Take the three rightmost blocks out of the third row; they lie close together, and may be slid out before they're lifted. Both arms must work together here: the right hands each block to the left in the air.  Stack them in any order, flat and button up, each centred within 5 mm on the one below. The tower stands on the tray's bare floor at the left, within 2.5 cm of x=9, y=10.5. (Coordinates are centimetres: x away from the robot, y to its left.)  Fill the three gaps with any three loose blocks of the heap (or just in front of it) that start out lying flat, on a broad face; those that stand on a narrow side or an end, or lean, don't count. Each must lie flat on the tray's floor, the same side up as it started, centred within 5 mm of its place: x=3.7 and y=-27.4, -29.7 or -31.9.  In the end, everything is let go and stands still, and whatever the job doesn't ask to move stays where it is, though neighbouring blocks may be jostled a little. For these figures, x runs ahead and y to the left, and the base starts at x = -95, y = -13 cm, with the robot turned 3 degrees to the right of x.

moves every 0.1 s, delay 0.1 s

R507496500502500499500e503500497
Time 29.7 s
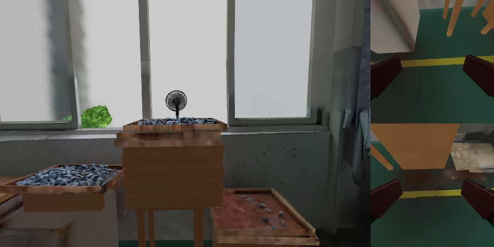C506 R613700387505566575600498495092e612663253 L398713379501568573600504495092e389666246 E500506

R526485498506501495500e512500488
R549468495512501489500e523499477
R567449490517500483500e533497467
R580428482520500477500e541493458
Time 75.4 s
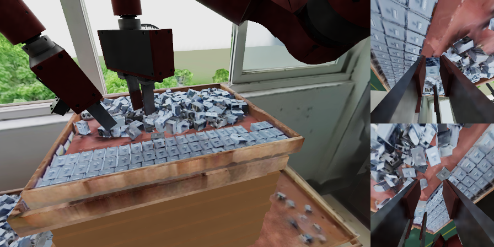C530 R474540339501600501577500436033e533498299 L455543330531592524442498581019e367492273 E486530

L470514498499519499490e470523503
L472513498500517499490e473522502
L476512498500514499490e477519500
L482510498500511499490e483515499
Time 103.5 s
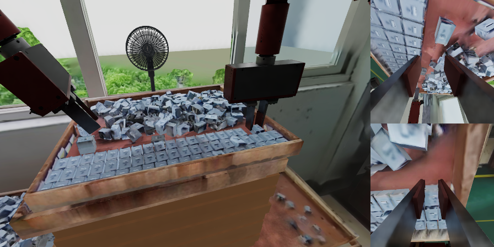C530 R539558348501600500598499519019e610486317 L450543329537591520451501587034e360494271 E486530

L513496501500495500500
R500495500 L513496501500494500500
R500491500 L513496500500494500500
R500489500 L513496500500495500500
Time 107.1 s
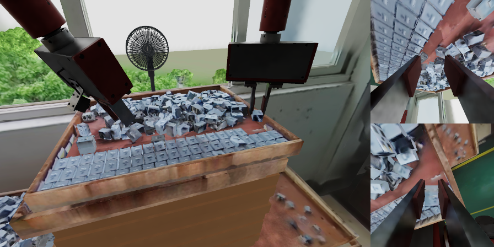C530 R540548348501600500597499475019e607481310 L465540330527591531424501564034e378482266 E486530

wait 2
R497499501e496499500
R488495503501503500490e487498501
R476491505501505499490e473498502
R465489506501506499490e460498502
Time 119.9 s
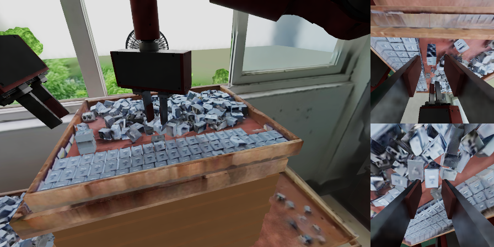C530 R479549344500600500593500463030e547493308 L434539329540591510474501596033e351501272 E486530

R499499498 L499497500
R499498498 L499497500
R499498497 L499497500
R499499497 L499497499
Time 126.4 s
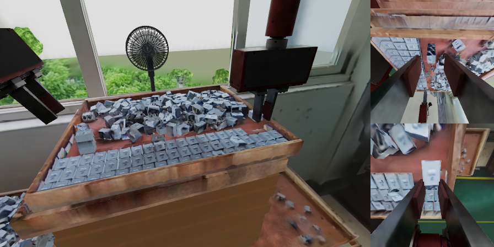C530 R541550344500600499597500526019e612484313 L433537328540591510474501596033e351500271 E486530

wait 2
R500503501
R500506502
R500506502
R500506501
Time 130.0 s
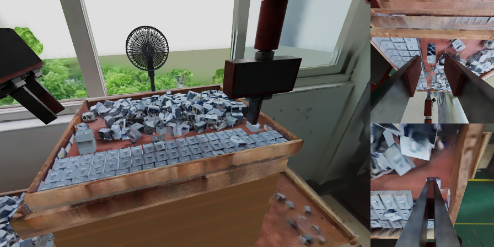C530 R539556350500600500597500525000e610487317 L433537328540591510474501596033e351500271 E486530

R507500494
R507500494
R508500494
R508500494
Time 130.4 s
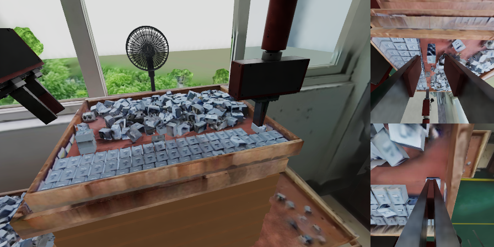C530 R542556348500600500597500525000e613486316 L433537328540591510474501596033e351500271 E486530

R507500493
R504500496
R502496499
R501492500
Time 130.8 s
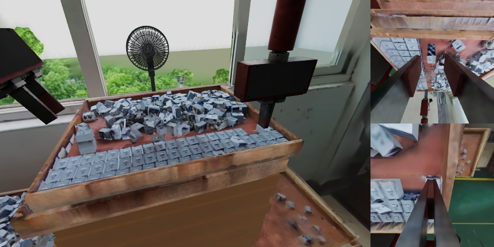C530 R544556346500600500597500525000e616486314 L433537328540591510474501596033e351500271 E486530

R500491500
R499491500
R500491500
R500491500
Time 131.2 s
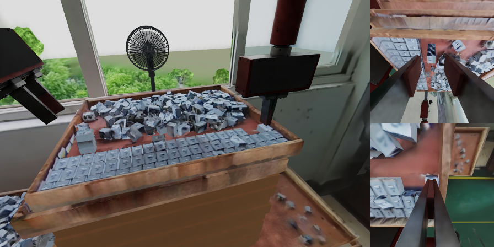C530 R545553346500600499597500524000e616486314 L433537328540591510474501596033e351500271 E486530

R500492500500500500533
R500493500500500500533
R500492500500500500515
R499492500
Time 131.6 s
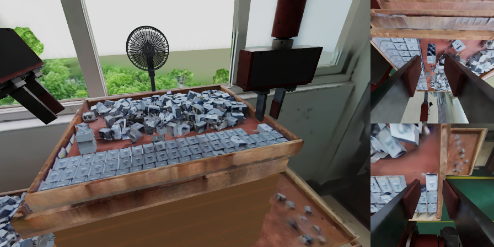C530 R545550346500600499597500524033e615485313 L433537328540591510474501596033e351500271 E486530

R499496499
hold
hold
hold
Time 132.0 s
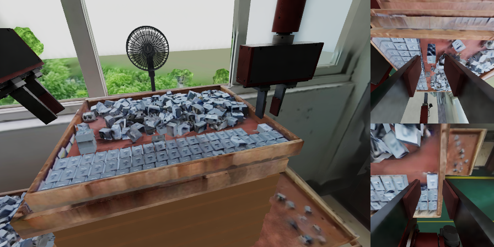C530 R545548346500600499597500524033e614484313 L433537328540591510474501596033e351500271 E486530

R496498501e496499501
R482495503500501500500e482497502
R464492504500503500500e462494502
R448492503500505499500e445493501
R435493500501505499500e431496499
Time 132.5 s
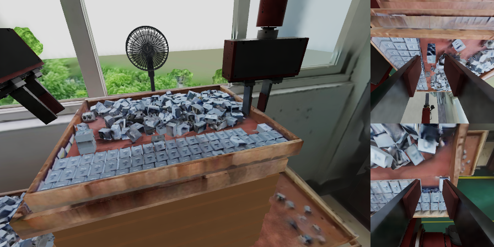C530 R534545347500600500598500521033e603483313 L433537328540591510474501596033e351500271 E486530

R427496496501505499500e424500495
R424501490500505499500e421506491
R425506485500504499500e423511488
R431509481500504500500e430514485
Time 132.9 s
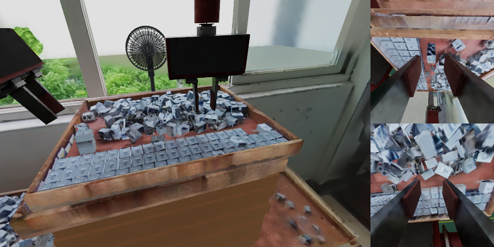C530 R504544346501600501599499513033e573484312 L433537328540591510474501596033e351500271 E486530

R441510480e442515484
R457508484500502500500e457514487
R474507488e474509491
R490503495e490503496
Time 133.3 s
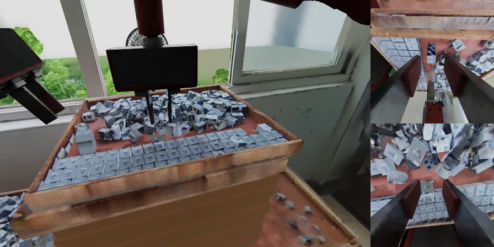C530 R481548339501600500600499509033e551489307 L433537328540591510474501596033e351500271 E486530

hold
hold
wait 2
R500501500500500500505
R500503500500500500505
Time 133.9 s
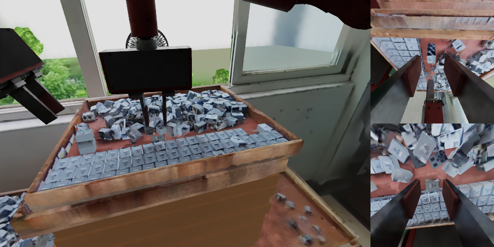C530 R480548339501600500600499509034e549490306 L433537328540591510474501596033e351500271 E486530

R501503500
R501503500
R500503500
R500503500
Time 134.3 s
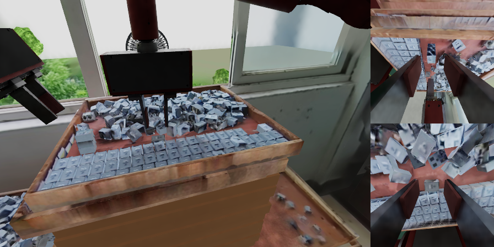C530 R480549339501600500600499509037e549490306 L433537328540591510474501596033e351500271 E486530

hold
hold
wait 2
R500504499
R500507498499499500500
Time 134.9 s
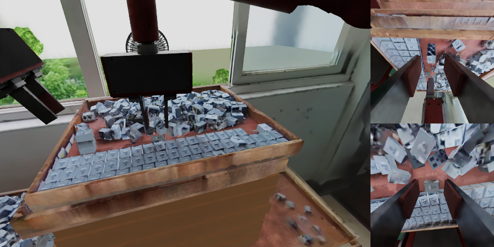C530 R480550338501600500600499509037e550490307 L433537328540591510474501596033e351500271 E486530

R500508497499498501500
R500508497
R500508498
R500508499
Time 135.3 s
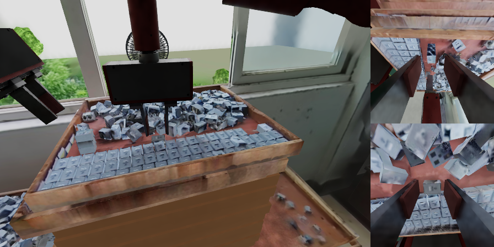C530 R480554337500600499599500511037e551489308 L433537328540591510474501596033e351500271 E486530

R500507500
R500507500
R500507500
R500506500
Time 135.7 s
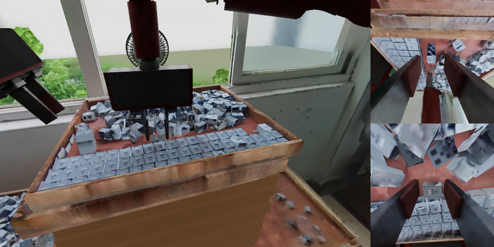C530 R480557337500600500599500511037e552489308 L433537328540591510474501596033e351500271 E486530

R500503500500499500462
R501501500500499500462
R500500500500500500472
R500499500500500500472
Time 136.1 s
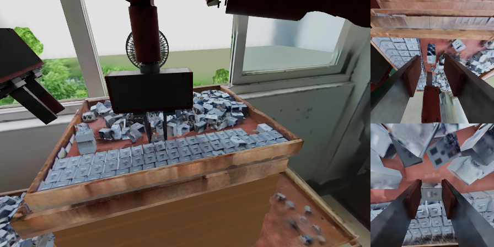C530 R480558337500600500599500511028e553489309 L433537328540591510474501596033e351500271 E486530

R500500500500500500472
R500495500
R500490500
R500489501
R500490500
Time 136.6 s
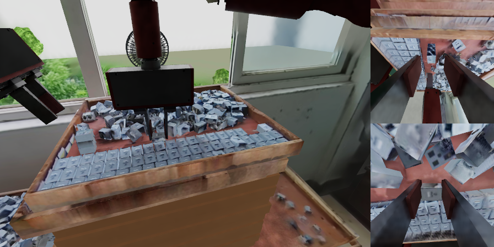C530 R480556338500600499599500511028e552489309 L433537328540591510474501596033e351500271 E486530

R500490500500508500490
R500489500500517500490
R500489500500519499490
R500489500500518499490
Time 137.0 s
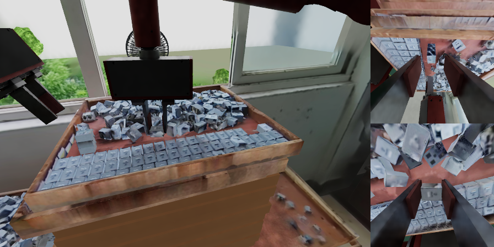C530 R480551338500600499600500495028e551489307 L433537328540591510474501596033e351500271 E486530

R499489500500519500490
R499489500500519500490
R500494500500523500490
R500498499500529500490
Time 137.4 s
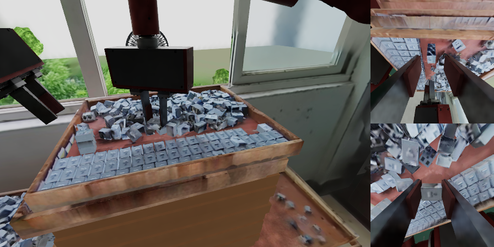C530 R480547338500600499594500465028e548489304 L433537328540591510474501596033e351500271 E486530

R500499500500530499490
R500500500500529499490
R500500500500516500490
hold
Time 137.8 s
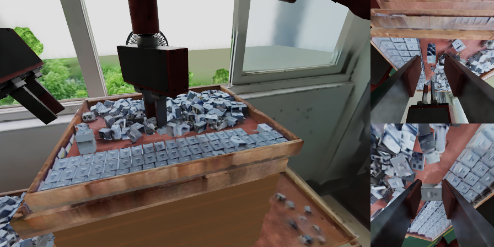C530 R480547338500600499571499429028e547488302 L433537328540591510474501596033e351500271 E486530

hold
hold
R504499501500502499490e503498501
R517498506500505499490e515494506
R533497512499510499490e532489513
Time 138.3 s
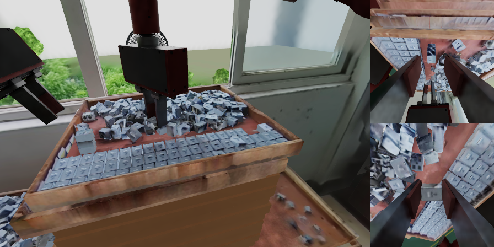C530 R482547338501600498568498427028e550487302 L433537328540591510474501596033e351500271 E486530

R547495517499514499490e547487519
R557496517499516499490e558488521
R562498513500516499490e565490519
R564500511500516500490e569494517
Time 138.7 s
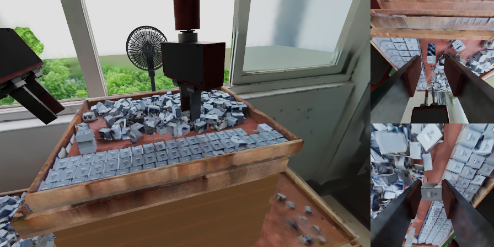C530 R503546343502600497551496414028e569483309 L433537328540591510474501596033e351500271 E486530

R563503507500515500490e569498513
R556503504501514501490e564502509
R549505502502512501490e557504506
R537505501502508501490e544505503
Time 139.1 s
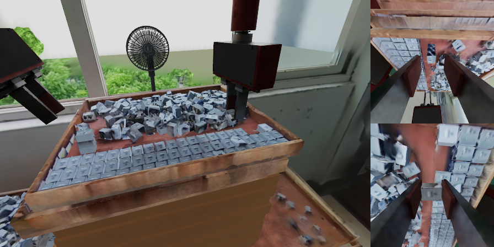C530 R528548346502600498531497405028e596482314 L433537328540591510474501596033e351500271 E486530

R522503500501505501490e527504501
R508500500e511502500
hold
hold
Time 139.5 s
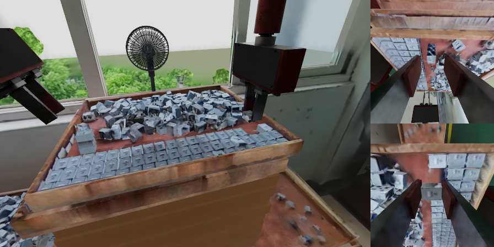C530 R536548346500600499524499403028e607484314 L433537328540591510474501596033e351500271 E486530

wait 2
R500501500
R500503500
R500503500
R500503500
R500503500
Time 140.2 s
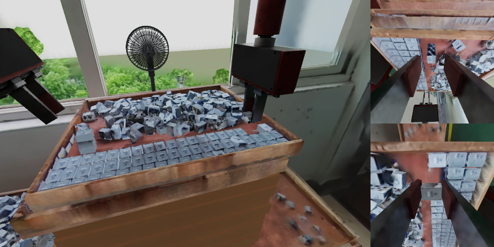C530 R536549345500600499525499403028e607484314 L433537328540591510474501596033e351500271 E486530

R500503500
hold
hold
hold
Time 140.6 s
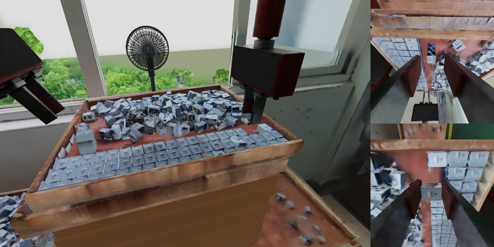C530 R536550345500600499525499403028e607484314 L433537328540591510474501596033e351500271 E486530

hold
R501502500
R501505501
R501506501
R501506501
R501507501
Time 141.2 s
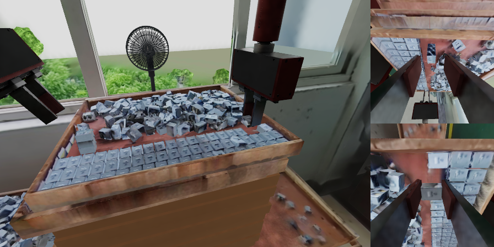C530 R536552345500600499525499403029e607484315 L433537328540591510474501596033e351500271 E486530

R500509500
R500510500
R500510500
R500508500
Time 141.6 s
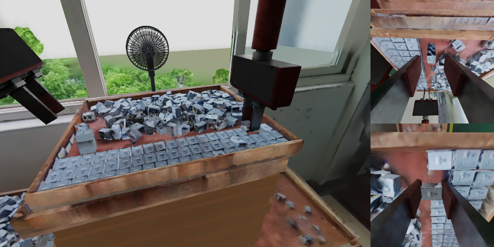C530 R536556346500600499525499403029e608485316 L433537328540591510474501596033e351500271 E486530

R500505500
R500502500500500500514
R500501500500500500507
hold
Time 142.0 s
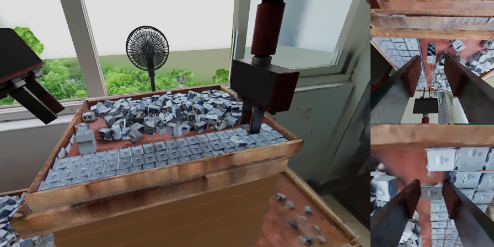C530 R536558346500600499525499403036e608485316 L433537328540591510474501596033e351500271 E486530

hold
hold
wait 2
R500494500
R500489500
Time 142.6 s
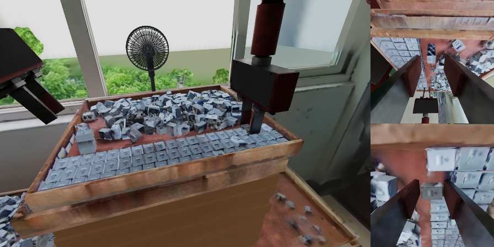C530 R536558346500600499525499403036e608485316 L433537328540591510474501596033e351500271 E486530

R500487500
R500486500
R498494500500499500464
R496503500500499500464
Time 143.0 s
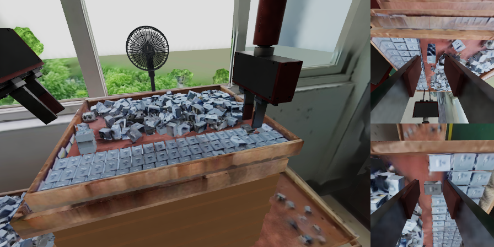C530 R536553346500600499524499403023e608485315 L433537328540591510474501596033e351500271 E486530

R495506501500500500489
R495505501
R497504501
R499504500
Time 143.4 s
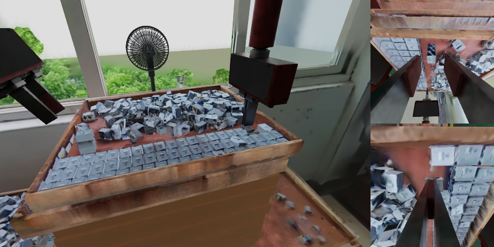C530 R534555346500600499525499403000e606485316 L433537328540591510474501596033e351500271 E486530

R500504500
R500503500
R500501496
R499500492
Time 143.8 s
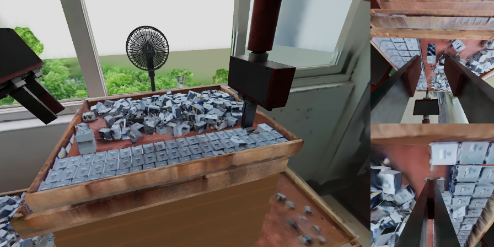C530 R534556346500600500525500403000e606485316 L433537328540591510474501596033e351500271 E486530

R498500490
R498500490
R499500495
R500496499
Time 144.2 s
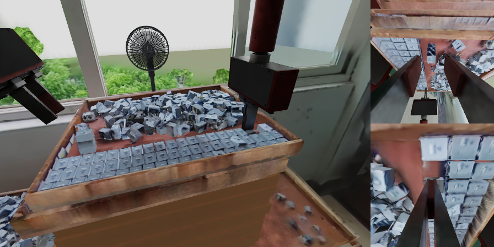C530 R534556343500600500525500403000e607484315 L433537328540591510474501596033e351500271 E486530

R500492500
R500491499
R500491500
R500491500
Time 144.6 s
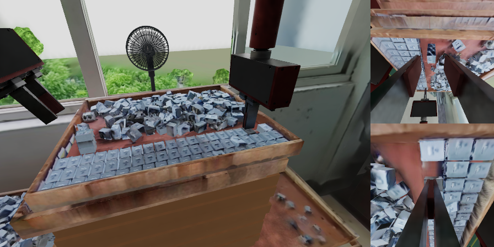C530 R534554343500600499524499403000e606484314 L433537328540591510474501596033e351500271 E486530

R500491500
R500492500500500500533
R500492500500500500533
R500492500500500500514
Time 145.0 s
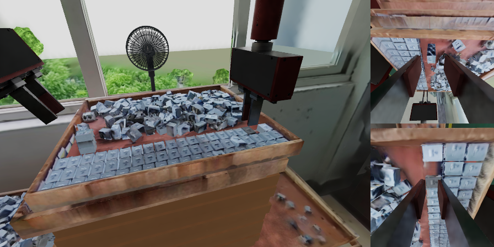C530 R534550343500600499524499403025e606483314 L433537328540591510474501596033e351500271 E486530

R500493500
R500496500
hold
hold
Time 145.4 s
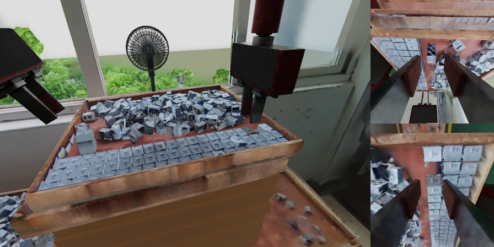C530 R534548343500600499524499403033e605483313 L433537328540591510474501596033e351500271 E486530

hold
R495499502500503500500e496500501
R484497508500513500500e483501504
R471496515500523500500e468501506
R463498519500529500500e458503507
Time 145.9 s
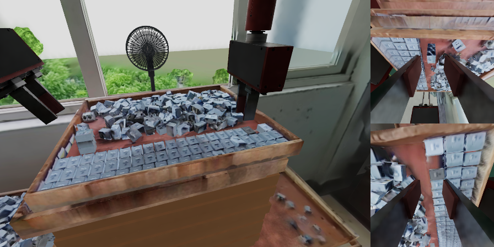C530 R529547345500600499510499401033e600483314 L433537328540591510474501596033e351500271 E486530

R462499518500530500500e457505506
R467500514500525500500e462506505
R480501508500516500500e476504503
R492501503500506500500e490502501
